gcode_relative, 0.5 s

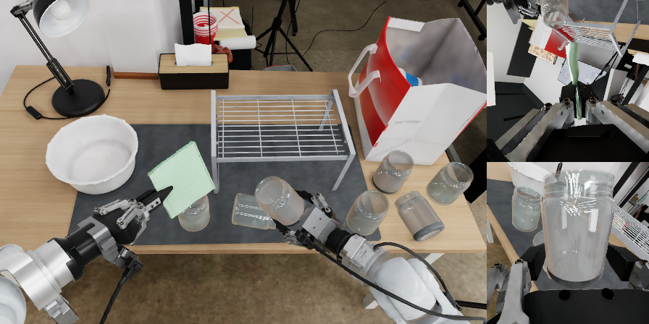R 541 -123 151, 74 56 -37, 67 -63 39, 75. L 478 104 326, 70 -70 -15, 57 68 -46, 6. Camera 153 14 857, 58 -6 -81, -5 -100 4

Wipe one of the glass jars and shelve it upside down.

T1 G91 G1 X-6.5 Y45.4 Z40.9 A-13.0 B1.9 C15.7 S34.6
T2 G91 G1 X-0.5 Y-0.3 Z-0.4 A47.8 B-32.1 C-24.1 S0.0
